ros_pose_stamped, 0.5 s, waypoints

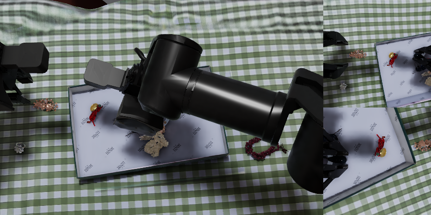R 439 75 18, 8 25 -97, 95 -31 0, 19. L 466 307 101, -2 -20 -98, -100 9 0, 39. Camera 158 27 904, 30 -2 -95, -6 -100 0
right_pose: {position: {x: 0.4387, y: 0.0755, z: 0.0183}, orientation: {x: -0.802, y: -0.583, z: -0.107, w: 0.076}}
right_gripper: {position: 0.0187}
left_pose: {position: {x: 0.4657, y: 0.3072, z: 0.1015}, orientation: {x: 0.670, y: -0.735, z: 0.068, w: 0.074}}
left_gripper: {position: 0.0391}

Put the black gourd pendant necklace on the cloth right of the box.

right_pose: {position: {x: 0.4377, y: 0.0767, z: 0.0492}, orientation: {x: -0.799, y: -0.587, z: -0.106, w: 0.074}}
right_gripper: {position: 0.0000}
left_pose: {position: {x: 0.4657, y: 0.3073, z: 0.1015}, orientation: {x: 0.670, y: -0.735, z: 0.068, w: 0.074}}
left_gripper: {position: 0.0387}
